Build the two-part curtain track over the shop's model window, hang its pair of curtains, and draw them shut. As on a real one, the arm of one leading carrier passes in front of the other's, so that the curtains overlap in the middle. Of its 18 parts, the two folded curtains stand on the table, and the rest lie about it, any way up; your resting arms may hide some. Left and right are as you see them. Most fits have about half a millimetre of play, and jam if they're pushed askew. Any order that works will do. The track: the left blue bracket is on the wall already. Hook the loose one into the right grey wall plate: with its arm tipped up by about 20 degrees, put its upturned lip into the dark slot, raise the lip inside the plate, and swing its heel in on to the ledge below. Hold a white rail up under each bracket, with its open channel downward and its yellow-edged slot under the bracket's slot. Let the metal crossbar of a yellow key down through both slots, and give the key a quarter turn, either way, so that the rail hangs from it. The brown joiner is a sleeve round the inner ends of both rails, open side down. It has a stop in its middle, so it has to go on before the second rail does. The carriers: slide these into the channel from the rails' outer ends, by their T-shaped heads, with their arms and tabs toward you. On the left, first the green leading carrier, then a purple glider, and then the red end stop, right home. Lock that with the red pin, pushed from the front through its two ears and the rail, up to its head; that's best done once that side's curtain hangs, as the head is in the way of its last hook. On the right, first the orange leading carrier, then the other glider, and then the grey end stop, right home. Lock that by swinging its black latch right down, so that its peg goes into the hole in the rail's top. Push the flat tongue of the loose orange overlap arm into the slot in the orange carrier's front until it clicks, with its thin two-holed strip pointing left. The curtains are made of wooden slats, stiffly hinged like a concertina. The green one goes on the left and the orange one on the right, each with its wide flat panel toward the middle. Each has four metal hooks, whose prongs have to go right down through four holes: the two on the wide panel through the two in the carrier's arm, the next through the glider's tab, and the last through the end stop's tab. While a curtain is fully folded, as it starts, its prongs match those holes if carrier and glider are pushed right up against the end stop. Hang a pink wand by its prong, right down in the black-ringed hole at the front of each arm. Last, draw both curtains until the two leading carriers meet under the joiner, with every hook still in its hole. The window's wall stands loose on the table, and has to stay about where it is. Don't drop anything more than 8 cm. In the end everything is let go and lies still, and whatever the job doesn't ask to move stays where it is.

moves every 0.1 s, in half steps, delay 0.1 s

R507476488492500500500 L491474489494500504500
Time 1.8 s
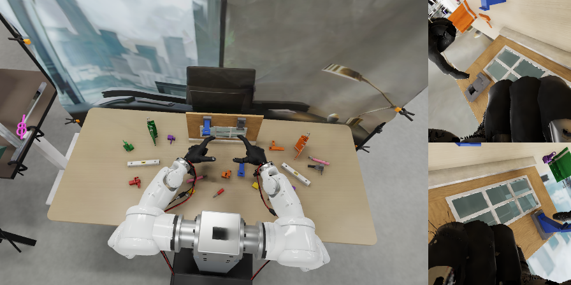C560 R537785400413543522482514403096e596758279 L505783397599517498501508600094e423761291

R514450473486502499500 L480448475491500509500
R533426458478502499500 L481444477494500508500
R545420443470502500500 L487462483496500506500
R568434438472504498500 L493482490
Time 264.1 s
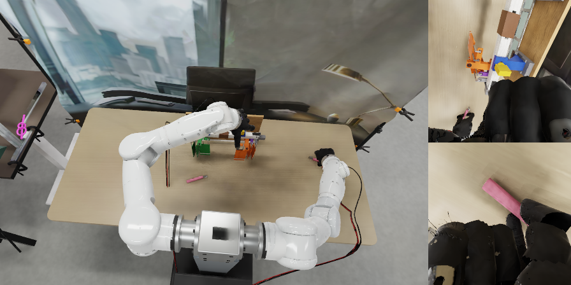C560 R652819405501600501467501406011e606745305 L529737397490598484558519579093e437706356

R500474500 L504502494508510496500
R500448500 L505502486518518493500
R490428499499502516493 L506508474527528490500
R478426495498502532493 L508512465533536488500
R449428489496500540493 L506520460533538486492
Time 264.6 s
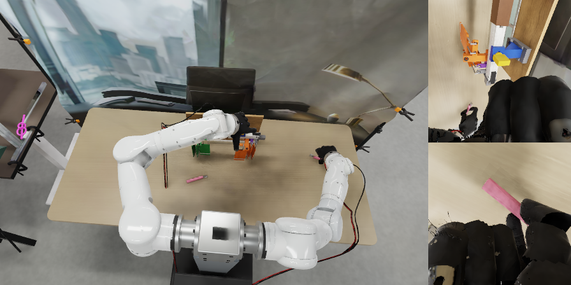C560 R649810404491600498466495406011e607746302 L530736395495600501570502571093e431709354

R421432481495496544493 L505524458533538486492
R400442478492490541493 L505532456531536488488
R396452474492490537493e495514478 L505536454531536488492
R392456475492488533493e498510474 L505540454533538486487
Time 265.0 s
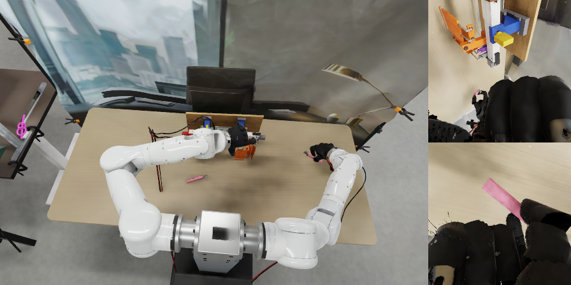C560 R632797400461592492474480406011e606748301 L532740388510596527585478548079e419715347

R398464466488484527493 L505542454531538488492
R392464471490484527493 L503548456531536488488
R390464473492484527493 L506548460531536488492
R390466473491482525493 L506552462529536488489
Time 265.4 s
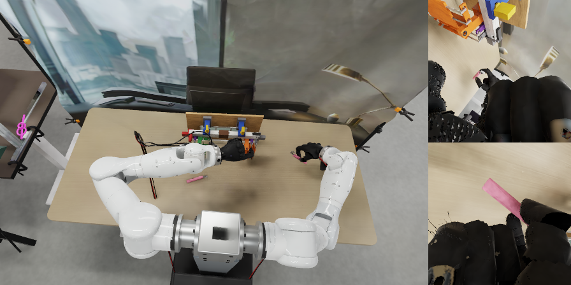C560 R610789394444580480489469406011e605750297 L534746380530584546590460515061e410720338

R390466471489480523493e500504492 L504552468531534486492
R386466471489478523493e504500494 L504556472531534486488e493528478
R390470469487476523493 L506558474531534488492
R390470469487474523493 L509556481531532488489
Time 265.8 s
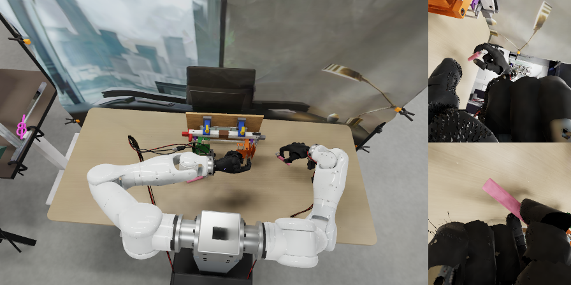C560 R584781387433565463512460409011e603752296 L536756373554563555583451475042e408725334

R388466473489474523493 L513554483531534488493
R386464473491472523493e507490512 L513554491531534486500
R386464473491470523493e515484517 L516554495533534486500
R404472472489470517493 L516550501529530490500
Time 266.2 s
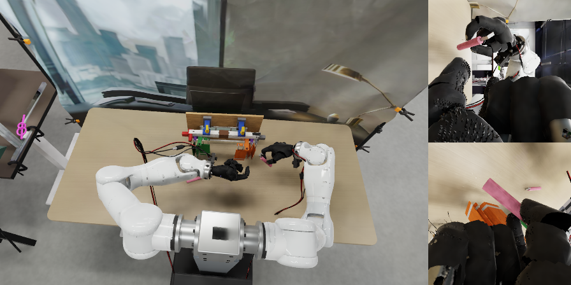C560 R561773381432549446536458417011e602752299 L539765369574543551567453443034e413730336

R412472475491472517493 L516544505525526490500
R435478484493480514493e504486526 L513530509520518493500
R455484491495486510493e517480519 L510524507512512495500
R486496495498492502493 L506510504506506498500
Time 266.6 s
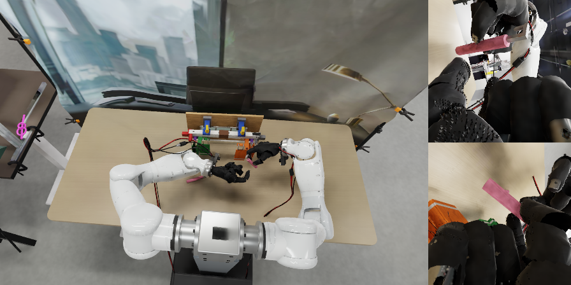C560 R548769377437539433553459426011e602750303 L541772370584531545554459427034e421734339

R494500498 L504504502
L502502498
hold
L516506507500500502500
L529512516500498504500
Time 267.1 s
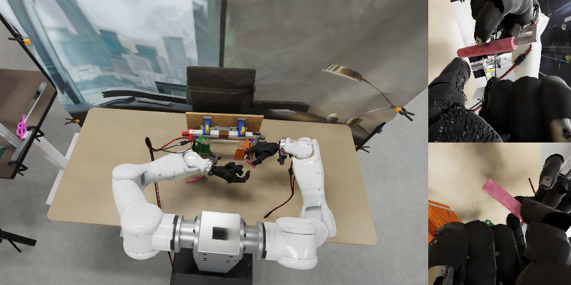C560 R547768377437539433554459426011e603749304 L542772371584531545554459426034e423734340

L523508513
L519508511502498504495
L519510513502498504495
L521506511500500504500
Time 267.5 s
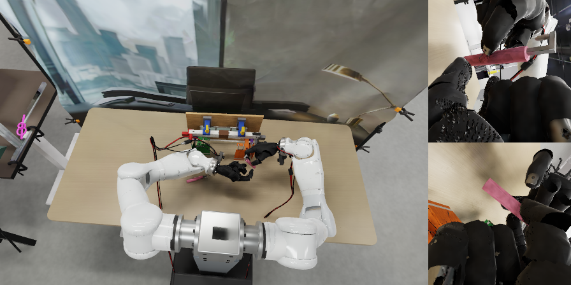C560 R547768377437539432554459426011e603749304 L547774374583532546556461427029e428735341

L515506509
L512504507
L512506507
L508504506
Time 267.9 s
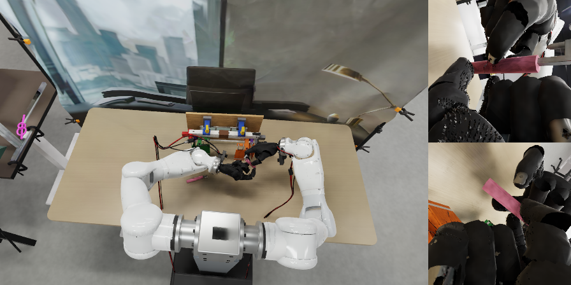C560 R547768377437539432554459426011e603749304 L550776375582534546557462427029e431736343

L508502506
L510502505
L510502503
L506500502500500500473
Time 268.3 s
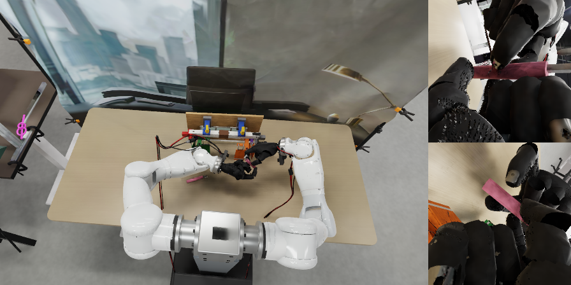C560 R547768377437539432554459426010e603749304 L551776376582534546557462427029e433736343

L502500502500500500473
L500498500500500500493
L500498500500500500493
L502498500500500500493
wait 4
R500500500500500500516
R500500500500500500516
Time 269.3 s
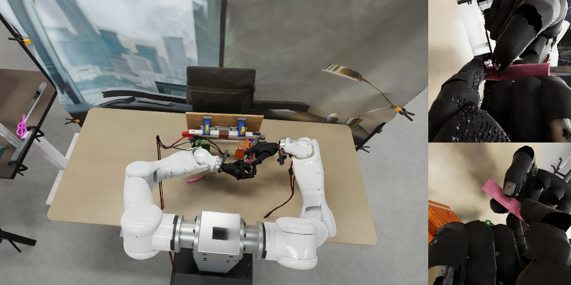C560 R547768377437539433554459426010e603749304 L552777376582534546557462427011e434736343

R500500500500500500510
hold
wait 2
R511492511
R524486525
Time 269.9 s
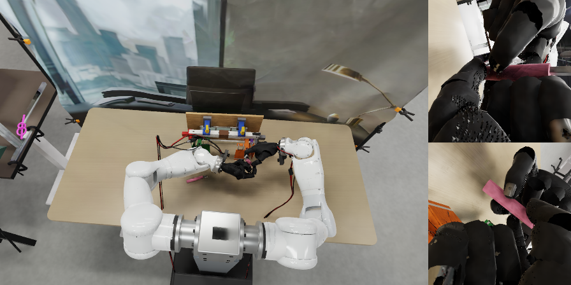C560 R547768377438539432554459426019e603748305 L552776376582534546557462427011e434736343

R531478540510502495500
R533474548519502491500e530460524
R518478539523502489518e533464510 L496508508498488506493
R508490526523502485518 L493512516497478512493
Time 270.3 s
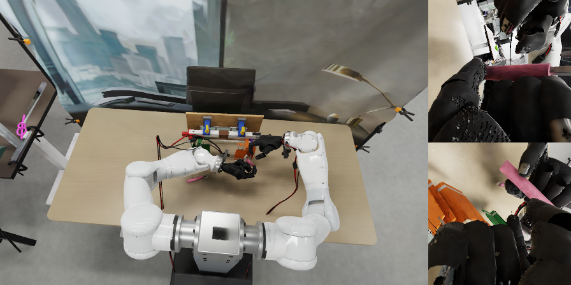C560 R552764385438547437552464422023e605744309 L552777377581535548558463428011e433736343

R487496517523502489526 L487516521495468518493
R481496517523502491518 L488518527493462522493
R475496516523502489524 L488516527493460524493
R469496516523502491518 L488514529495460524493
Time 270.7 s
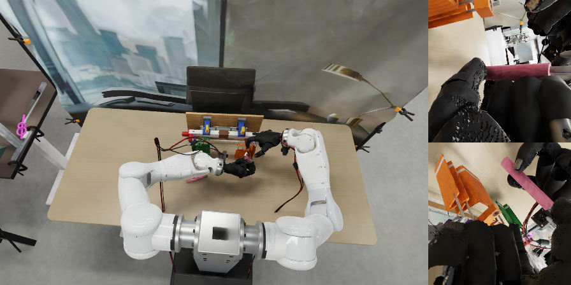C560 R551764389443563448547473416056e607743308 L550781383560548564580470447011e428735342

R465496514523500491524 L488516527495460522493
R467498514523500491518 L490516529493460522493
R465496514525502490514 L494520526493460522493
R463498514525502488508 L497518524493460522493
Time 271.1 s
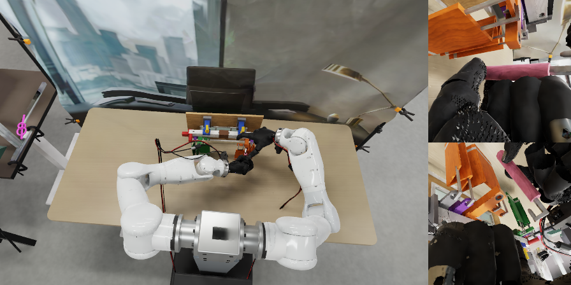C560 R545763393448576461544485412087e605746307 L546785391528559576596485476011e428735341

R471498512519500491500 L499520518493464520493
R478498507514500495500 L503518516495470516493
R490498505508500498500 L505516510497478512493
R494498500 L502514508496484508493
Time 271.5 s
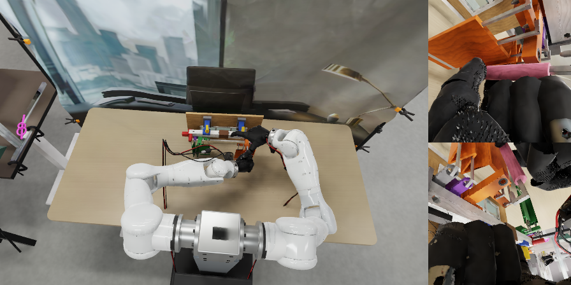C560 R540763396452583471543494410092e603748306 L546789395500564577600499501011e434738342

L500508504498492504493
hold
hold
hold
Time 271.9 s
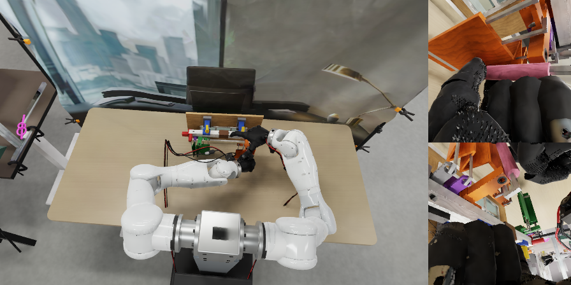C560 R540763396452583472543494410092e603748306 L546791396495564576600502506011e437740342

L500502496494498500493
L502502494490496499493
L504500492490496497493
L501500490490496497493
L502504494494498498493
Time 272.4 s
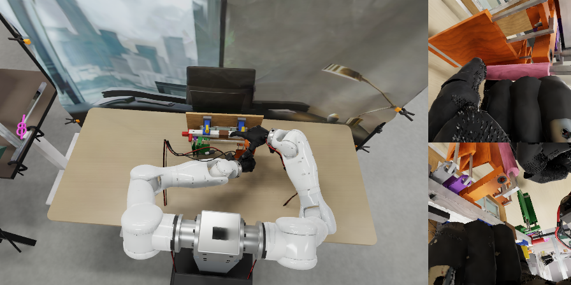C560 R539763396452583472543494410092e603748306 L546791394493570571600501509011e438740341

L502504498
L500506498
L500508500
L500510500
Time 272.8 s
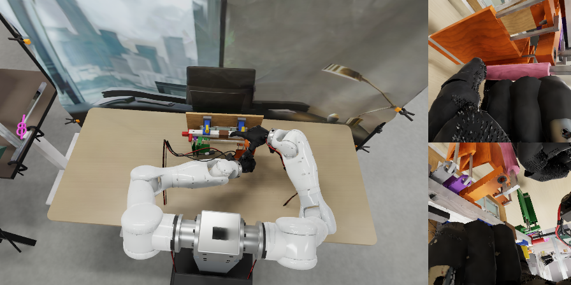C560 R539763396452583472543494410092e603748306 L546792394493570571600501509011e438741341

L500510500
L502508498
L502508498
L502508498
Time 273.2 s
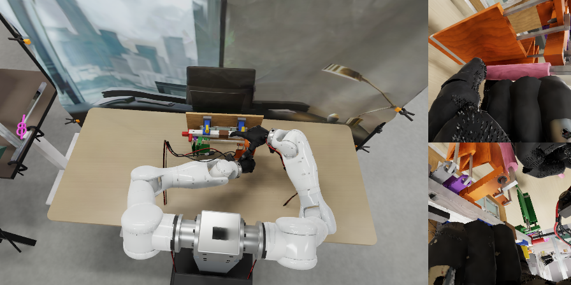C560 R539763396452583472543494410092e603748306 L546794394493570571600501509011e438741341

L502508498
L500508500
L500508500
L500510500
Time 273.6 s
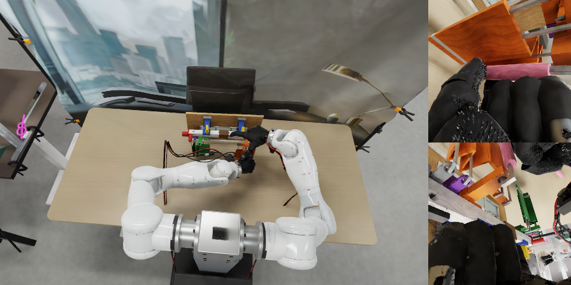C560 R539763396452583472543494410092e603748306 L546795394493570571600501509011e439741341

L502510498
L502506498
hold
hold
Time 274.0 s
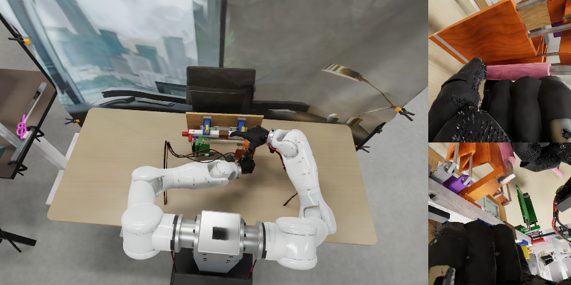C560 R539763396452583472543494410092e603748306 L546796395493570571600501509011e439742341

hold
L500502498500500500516
L500500498500500500516
L500500498500500500510
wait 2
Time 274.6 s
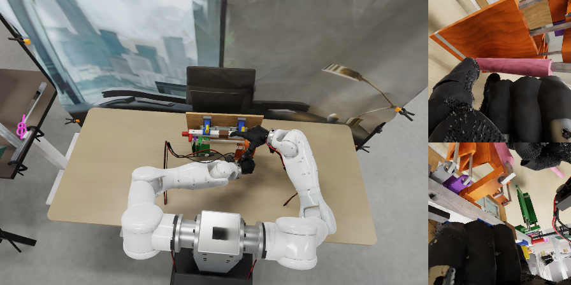C560 R539763396452583472543494410092e603748306 L546797394493570571600501509021e439742340

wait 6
L501484486
L504466470
L473452458492502493500
L439444454485504485500
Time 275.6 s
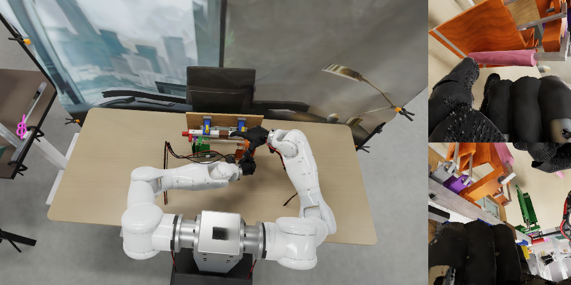C560 R539763396452583472543494410092e603748306 L545792390494571570600500509021e435741340

L404444468483502481500
L394444474479502477500
R481512479496504504500 L383446491477496479500
R459524458494506508500 L382448503475490480500
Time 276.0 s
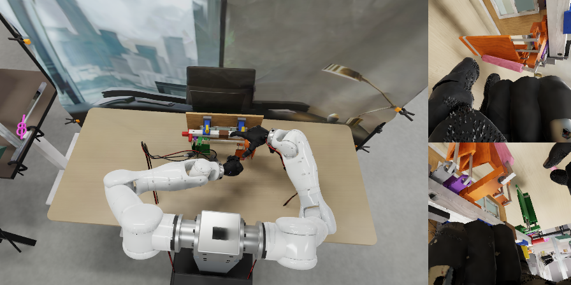C560 R539763395452583472542494410092e602749305 L527781383505581558599488508021e414734332

R434546440493506512489 L385450515473484482500
R420560433493508514489 L383454523471480484500
R410574431491508515479 L388456533471472484500
R408578437491506513485 L390460541469464484500
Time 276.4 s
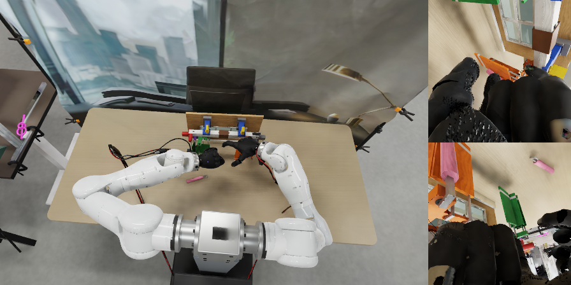C560 R526772385443578473537495407077e598755295 L504772385511591540594477524021e397723321

R409586451495506512478 L410466538469458486500
R409592461497506510485 L426472535471456490500
R416602475496506508478 L455478523477460491500
R421604489498504508484 L471480516481464491500e495502488
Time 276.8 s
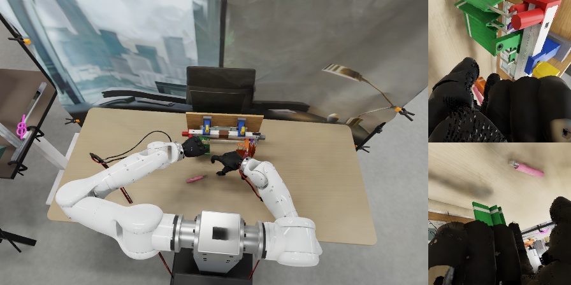C560 R508789378437573475533497406045e588762286 L487766392511597522580478556021e391716315

R440600504498504506494 L488486507488474493500e500508494
R453592513500502504500 L492492504492482496500
R473566518 L500496500496492498500
R485546515502500500500 L502496500
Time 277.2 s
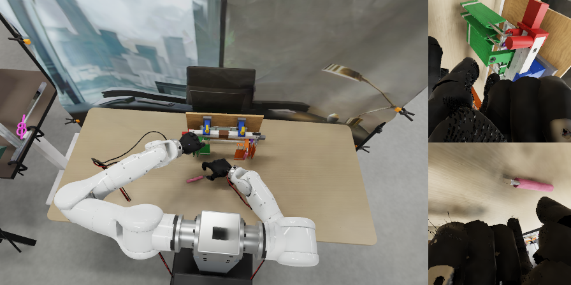C560 R496809379433571477531499405032e579765287 L484764394512598515568481571021e390716313

R495522510
R498510502
hold
hold
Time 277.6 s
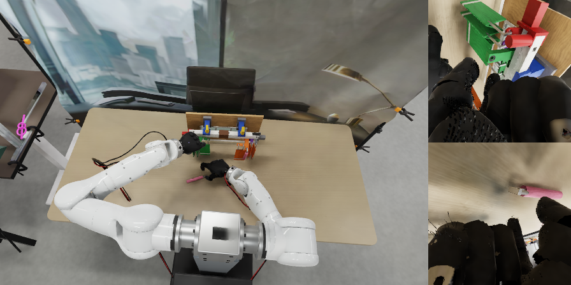C560 R495811381433571478531500405032e577765289 L484763394512598515568480571021e390716313

hold
R488514495498500500495
R479522491500500500495
R477522489
R481518491
R484516493
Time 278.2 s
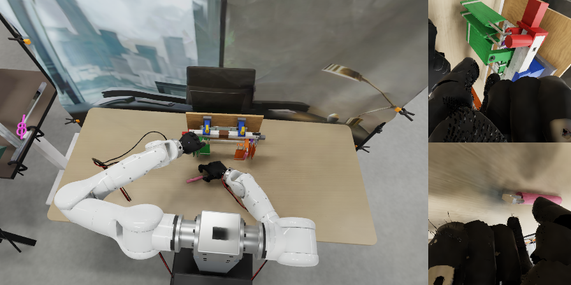C560 R491814380433571479531501405027e575765289 L484763394512598515568480571021e390717313

R492510494
R494510496
R494512498
R492514496
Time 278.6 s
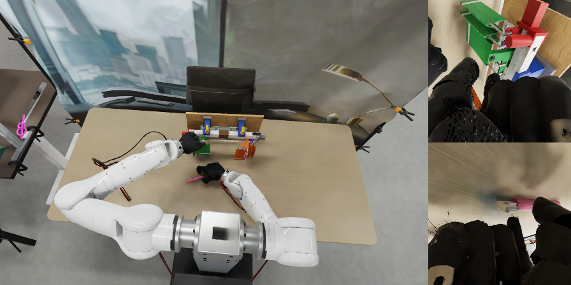C560 R489816379433571478531500405027e574765290 L484763394512598515568480571021e390717313

R492512496
R492510496
R496506498498500500474
R500502500498500500474
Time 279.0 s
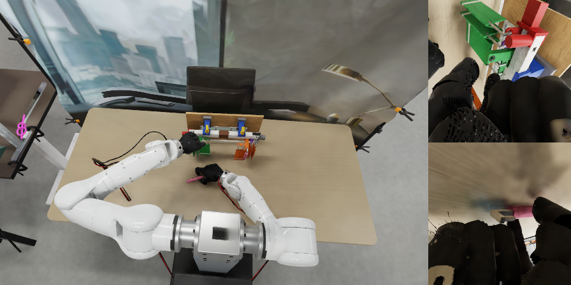C560 R487818378433571478531500405019e573766290 L484763394512598515568480571021e390717313

R502500502500500500493
R502500500500500500493
R502502500500500500493
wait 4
R500476500 L504500492489498491500
R500450500 L507498484479496481500
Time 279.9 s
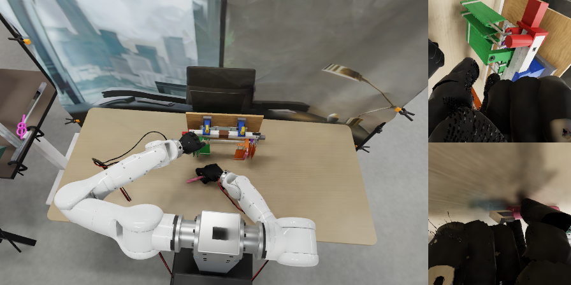C560 R487818378433571478531500405010e573765289 L485763393514598514567480571021e390716313

R523428487 L505500480468494474500
R550422471 L508502473460494466500
R570428462500502502493 L507504476460494464500
R574428459500500504493 L507508478460494466500
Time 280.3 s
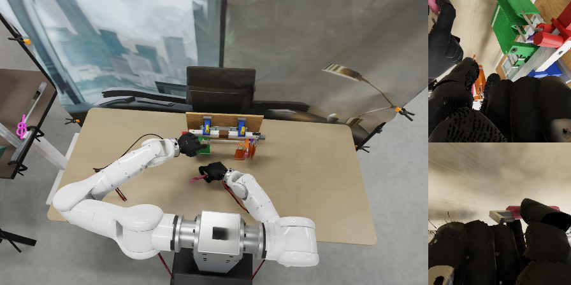C560 R495803373432570477531500405010e581764283 L488762387539591487560485579021e390717312

R558448470493500522493 L507514480458494467500
R541466483487500543493 L511514481458494465500
R537482490479500547493 L513518481458492465500
R538484492477500544493 L513520481458492465500
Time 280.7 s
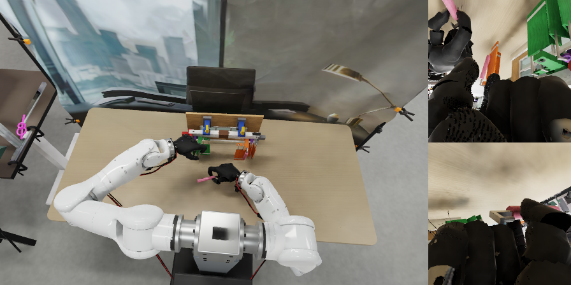C560 R504793368417548471533499406010e588762277 L491764382562570465554495584021e390719312

R536478492474502542493 L513524483458494465505
R536478492472502542493 L513524485458494465505
R534478492468500540493 L513524487458494465500
R534478494466500536493 L513526489458496465500
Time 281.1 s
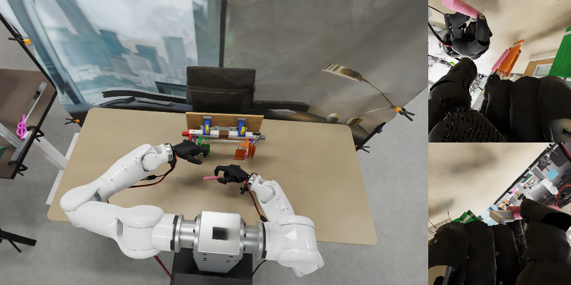C560 R510788366408516465534492406010e590761276 L494766379577542452550506586025e393724312

R532472496464502532493 L516526493458496465500
R532472498460502531493 L516528493456494467500
R530470498456504527493 L516526495456494465505
R528470502453506521493 L516526497458494465505
